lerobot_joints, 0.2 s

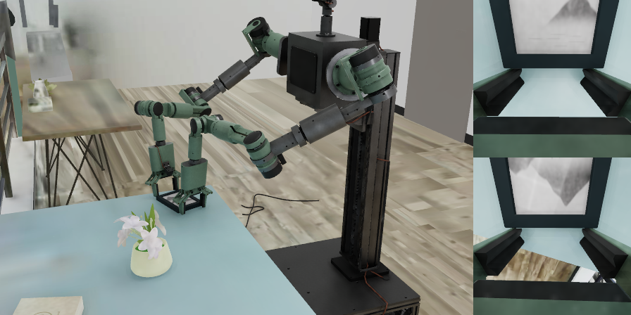R joints 145 -82 -110 -58 39 103 -77, 597 -181 7, -4 12 -99, 94 33 0, 75. L joints 25 100 -17 -60 -60 77 -8, 539 -16 2, 3 -12 -99, -94 -33 1, 75. Torso joints 597. Base. Camera 986 1723 857, -31 -89 -34, -94 33 0
{"right_j1.pos": 145.3, "right_j2.pos": -82.1, "right_j3.pos": -110.3, "right_j4.pos": -58.4, "right_j5.pos": 39.4, "right_j6.pos": 103.1, "right_j7.pos": -77.1, "right_grip.pos": 100, "left_j1.pos": 24.9, "left_j2.pos": 99.7, "left_j3.pos": -17.3, "left_j4.pos": -60.0, "left_j5.pos": -59.6, "left_j6.pos": 77.1, "left_j7.pos": -8.2, "left_grip.pos": 100, "t1.pos": 597.0, "forward.pos": 0.0, "left.pos": 0.0, "turn_left.pos": 0.0}

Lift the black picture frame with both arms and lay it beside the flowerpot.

{"right_j1.pos": 145.0, "right_j2.pos": -82.7, "right_j3.pos": -109.1, "right_j4.pos": -58.6, "right_j5.pos": 38.6, "right_j6.pos": 103.6, "right_j7.pos": -77.2, "right_grip.pos": 100, "left_j1.pos": 24.8, "left_j2.pos": 99.5, "left_j3.pos": -17.4, "left_j4.pos": -60.5, "left_j5.pos": -59.5, "left_j6.pos": 76.6, "left_j7.pos": -8.2, "left_grip.pos": 100, "t1.pos": 597.0, "forward.pos": 0.0, "left.pos": 0.0, "turn_left.pos": 0.0}
